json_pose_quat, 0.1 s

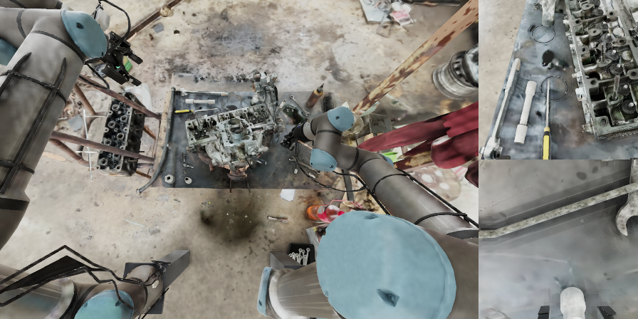R 595 -254 39, 17 30 -94, -87 50 0, 38. L 710 297 306, 7 -48 -88, -99 -13 0, 87. Camera 256 -36 792, 31 -1 -95, 2 -100 2
{"right": {"position": [0.595, -0.254, 0.039], "rotation": [0.152, -0.492, 0.853, 0.089], "gripper": 0.038}, "left": {"position": [0.710, 0.297, 0.306], "rotation": [0.163, 0.729, -0.638, 0.188], "gripper": 0.087}}

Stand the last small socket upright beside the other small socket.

{"right": {"position": [0.596, -0.252, 0.027], "rotation": [0.150, -0.492, 0.853, 0.089], "gripper": 0.039}, "left": {"rotation": [0.162, 0.729, -0.638, 0.189], "gripper": 0.088}}
